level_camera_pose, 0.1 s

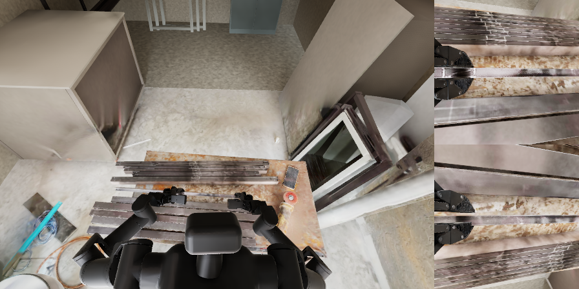R 135 1181 531, -31 79 53, 5 -54 84, 17. L -189 1180 549, 38 79 49, -5 54 -84, 17. Camera 1231, 1 79 62, 100 -2 0
R534795383469579553505446584017 L453795387538579549495554416017

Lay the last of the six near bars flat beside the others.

R531797381469579554505445583003 L451797386538579549495554416004
